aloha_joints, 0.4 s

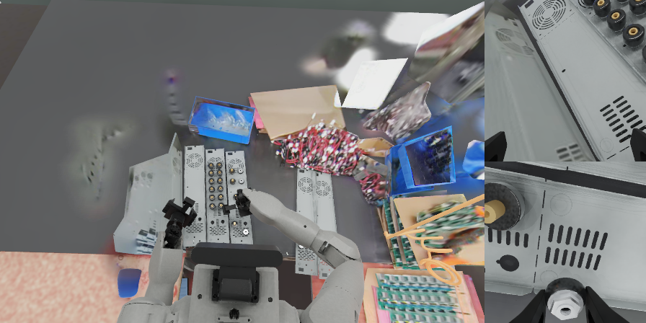R joints -37 -30 67 97 43 -41 86, 468 -20 55, -1 1 -100, 95 30 0, 29. L joints -25 11 1 -129 -32 46 28, 444 258 164, 78 1 -62, -32 -85 -41, 90. Camera 64 0 1345, 46 0 -89, 5 -100 2
[-0.438, 0.189, 0.023, -2.256, -0.561, 0.807, 0.485, 1.00, -0.646, -0.524, 1.174, 1.691, 0.746, -0.716, 1.506, 0.32]

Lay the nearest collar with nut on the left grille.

[-0.445, 0.187, 0.026, -2.255, -0.558, 0.800, 0.483, 0.99, -0.648, -0.527, 1.175, 1.692, 0.750, -0.722, 1.507, 0.19]
